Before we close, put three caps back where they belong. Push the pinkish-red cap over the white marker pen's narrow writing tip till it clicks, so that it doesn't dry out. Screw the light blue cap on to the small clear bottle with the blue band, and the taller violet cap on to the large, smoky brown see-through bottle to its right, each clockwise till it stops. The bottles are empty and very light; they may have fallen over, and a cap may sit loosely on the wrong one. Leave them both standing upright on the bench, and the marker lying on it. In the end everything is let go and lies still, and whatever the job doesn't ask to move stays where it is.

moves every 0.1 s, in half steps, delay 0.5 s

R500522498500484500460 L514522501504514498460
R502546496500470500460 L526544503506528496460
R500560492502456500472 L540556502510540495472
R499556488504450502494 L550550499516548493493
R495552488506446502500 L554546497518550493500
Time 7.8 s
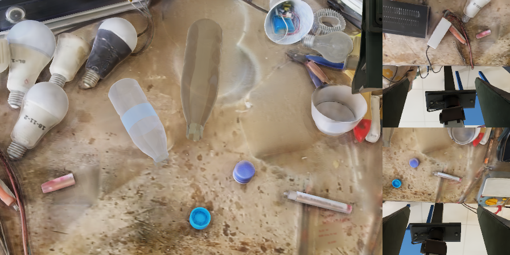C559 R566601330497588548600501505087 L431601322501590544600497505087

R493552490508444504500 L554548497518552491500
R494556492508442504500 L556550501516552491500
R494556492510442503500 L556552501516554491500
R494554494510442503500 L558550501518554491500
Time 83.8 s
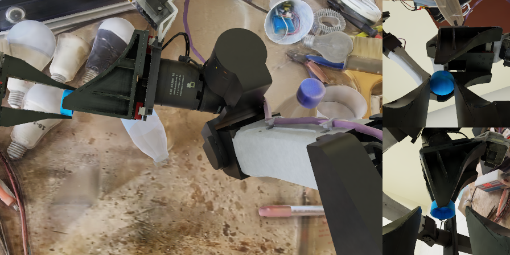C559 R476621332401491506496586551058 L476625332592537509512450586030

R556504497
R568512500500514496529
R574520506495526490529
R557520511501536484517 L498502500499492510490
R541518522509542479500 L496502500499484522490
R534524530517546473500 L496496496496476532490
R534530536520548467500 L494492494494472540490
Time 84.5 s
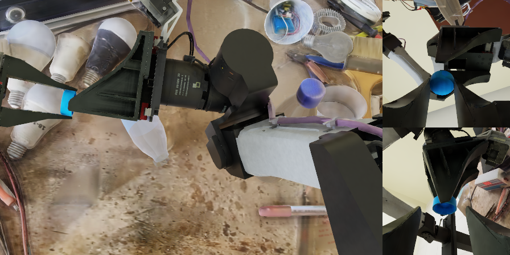C559 R481622332401492506496586551070 L476625332592537509512450586030

R534536538522544461500 L492498496492468542490
R532538538524540457500 L488508499490466543490
R530538538523534453500 L484514501488466545490
R526528541525530451500 L482514503490466545490
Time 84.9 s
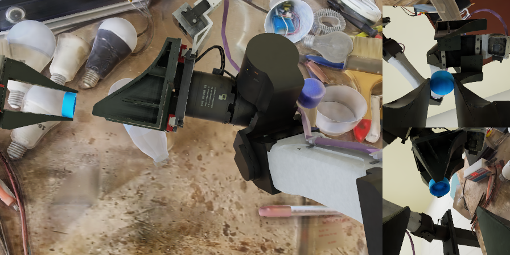C559 R487625333402504521513588546086 L476626332589543515510449585030

R524516545529524450500 L480514505495464546490
R526514545529520450500 L476512505497464546490
R526518543527516448500 L474512507499462548490
R526520539525514447500 L470512510499462548490
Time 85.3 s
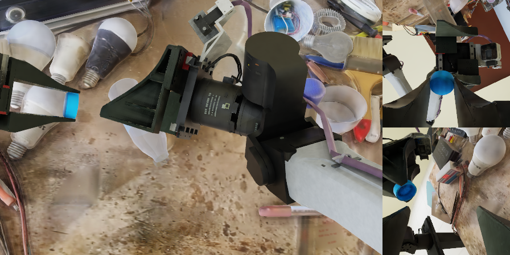C559 R491634335411526537541581541086 L477624330577559525509452587030

R526524539523510445500 L470512510499462548490
R528532539521510445500 L466508510501462548490
R528540539517506443500 L464504510501460548490
R530544536513504443500 L463496512505460550490
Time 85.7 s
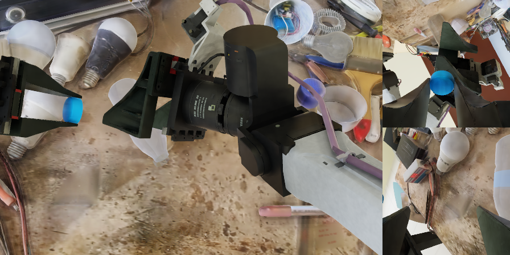C559 R494640339425548546566562542086 L477625329558575533506456590030

R528538535513502445500 L461488516509462548490
R526534533513502451500 L459480522512464543490
R524528529512500459500 L459476522514468537490
R521518523510502471500 L465474522514474527490
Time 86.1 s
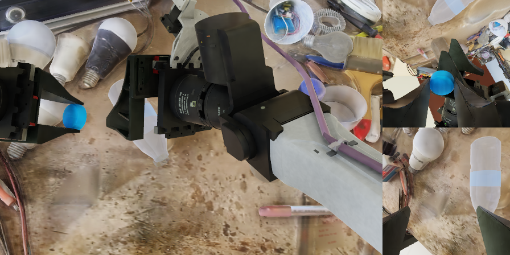C559 R496644341439561550579543545086 L476628328540585535504460592030

R519516519509502475500 L467472520513478523490
R515514515507502478500 L471470518513480523490
R515518515505500476500 L475472517511480523490
R515522515503500474500 L475472517511480525490
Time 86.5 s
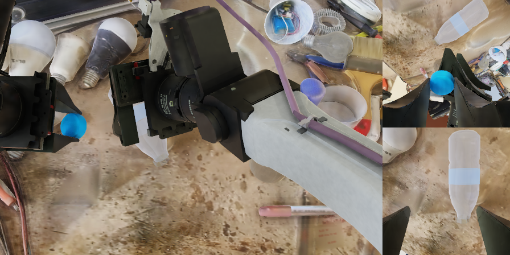C559 R498650344455574551586519548086 L475630327517591537500462593030

R515520515503500476500 L475474519511480523490
R511512513505502482500 L475478521511484519490
R511506511505502488500 L475482521509488516490
R509504510504502492500 L477484519509490512490
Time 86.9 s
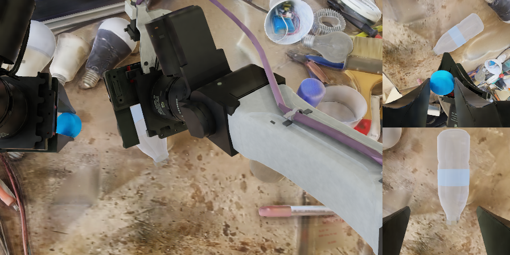C559 R500652345462577552587511549086 L474630327508592538498462592030

R509504510502502494500 L481484517509492510490
R508504508 L483484517509494510490
R508504508 L487486515506496508490
R506504506 L490492509504498506490
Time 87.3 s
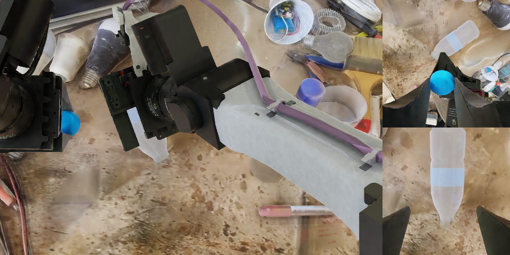C559 R500654346468579552586503550086 L473629327500592540495460592030

R504502504 L494498504
R504502504
hold
hold
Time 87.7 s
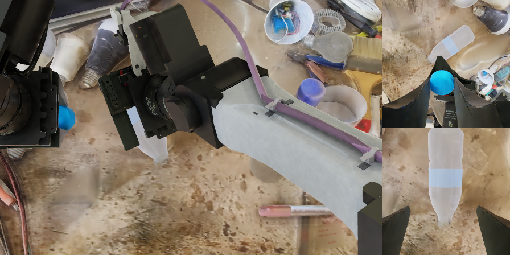C559 R501654346469580552586501550086 L472627329497590543494457590030

hold
R494518508
R489536515500502500500
R487550519
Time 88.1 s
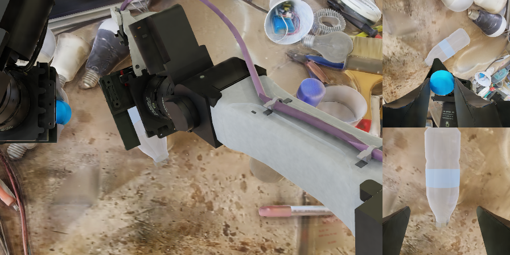C559 R501655347470580552587500550086 L471627329495590543494457590030

R491554515
R496538506
R500536502
R500538502
R500542500
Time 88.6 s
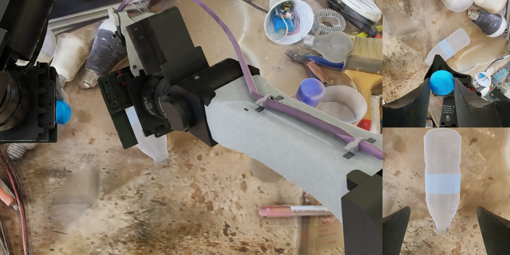C559 R500659349470580553587500549086 L471627329495590543494456590030

R506538494
R508534492
R506532492
R505536490
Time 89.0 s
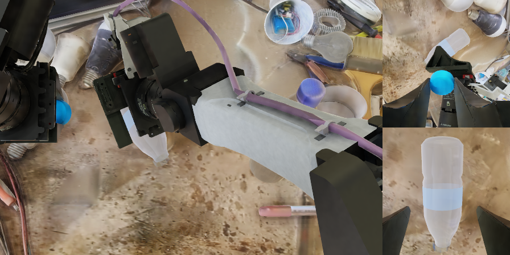C559 R498663352470579554587500549086 L471627329495590543494456590030

R507540490
R509540489
R509540487
R509534485
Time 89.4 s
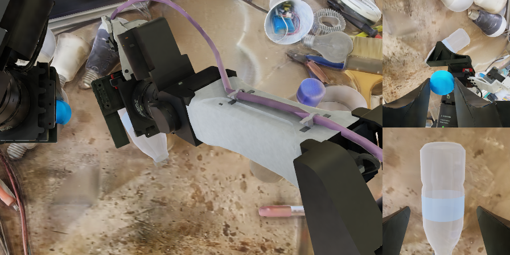C559 R497666354469578554587500549086 L471627329495590543495456590030

R511530481494502498500
R511526481
R511524481
R511524483
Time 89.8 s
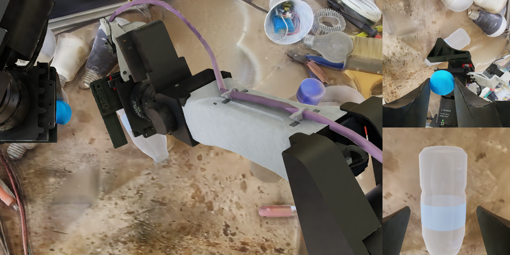C559 R496668355469578554587500549086 L471627329495590543495457590030

R511522483
R509518485
R504510492
R502504496
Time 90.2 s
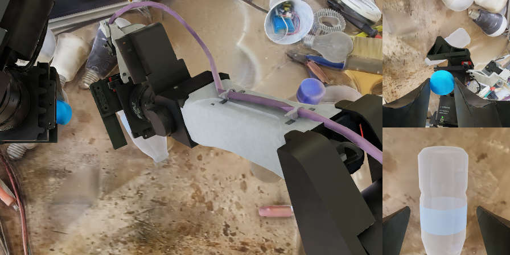C559 R496669354469578554587500549086 L471627329495590543495457590030

hold
hold
R500498500500500500460
R498498500500500500460
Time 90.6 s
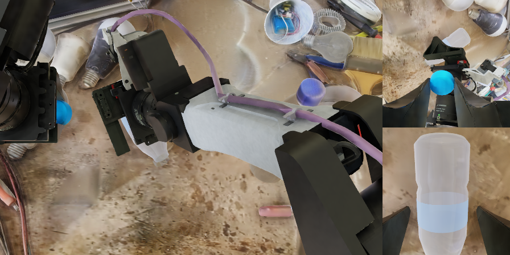C559 R498672352471580553587500549086 L471627329495590543495457590030

R498498500500500500460
R500498502500500500460
R500498502500500500460
R498498502500500500460
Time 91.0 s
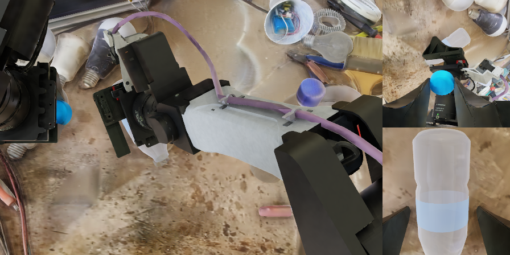C559 R498672352471580553587500549069 L471627329495590543495457590030

hold
hold
hold
hold
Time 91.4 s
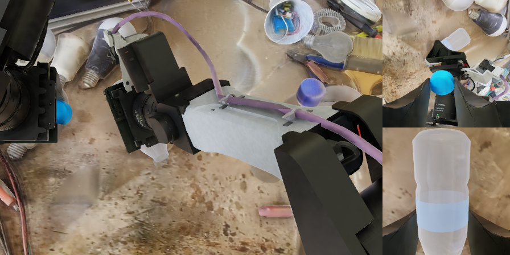C559 R498672352471580553587500549053 L471627329495590543495457590030

R498466502
R498436502
R494414502496506504490
R484394507496512508490
R471402512493522514490
R465422512489530517490
R464448504481536515490
R462470498475536513490
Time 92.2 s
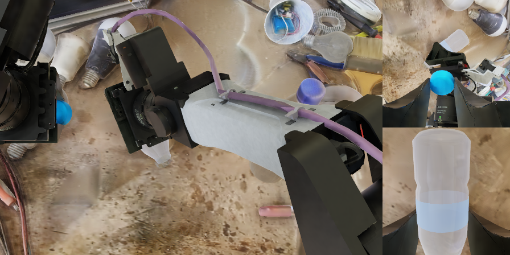C559 R500670349475585546588500548053 L471627329495590543495457590030

R462488492471538512490
R459490490469538514490
R457484490471538516490
R453482491471538516490
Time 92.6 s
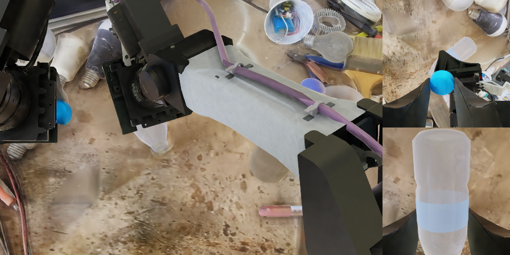C559 R497658350479589540594507533053 L471627329495590543495457590030

R455484488469538516490
R453486489469538516490
R455488488467538516490
R457486488467538516490
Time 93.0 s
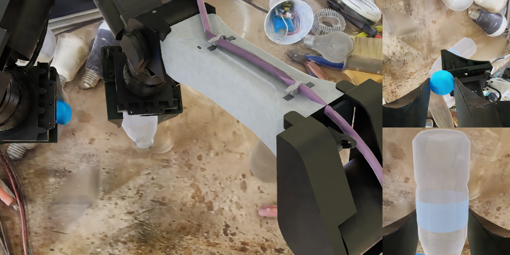C559 R495658348485595528598511514053 L471627329495590543495457590030

R457486490467538516490
R457486488467538514490
R459486488467538514490
R461488490467540514490
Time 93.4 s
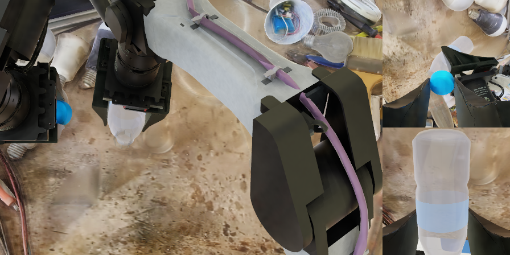C559 R491656345487598514599514492053 L471627329495590543495457590030

R470488496477528513490
R474488497479528511490
R478488497477526511490
R478490497477526511490
